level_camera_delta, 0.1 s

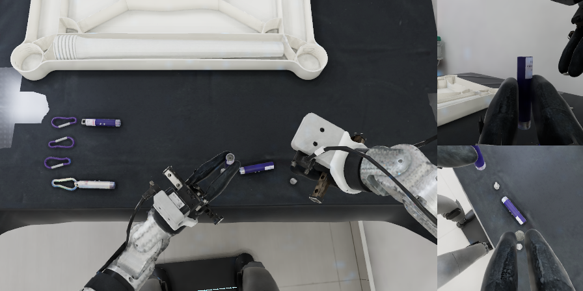R 135 579 133, -50 83 26, 46 0 89, 7. L 28 587 132, 70 -35 62, 66 -1 -75, 12. Camera 719, 3 96 26, 100 -3 0

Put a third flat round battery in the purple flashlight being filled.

R483491498500495500496 L500500500500500500488
